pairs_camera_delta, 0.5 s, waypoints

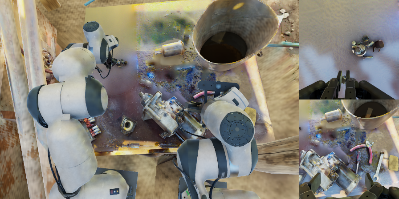R 202 20 779, 7 -12 99, 100 8 -6, 89. L -239 -196 1227, 3 33 94, 96 25 -12, 12. Camera 1139, -3 -32 -95

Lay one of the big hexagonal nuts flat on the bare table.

L: position x=-33 y=+46 z=-13 rotation rx=+0.8 ry=+1.1 rz=+3.7 grip=-12
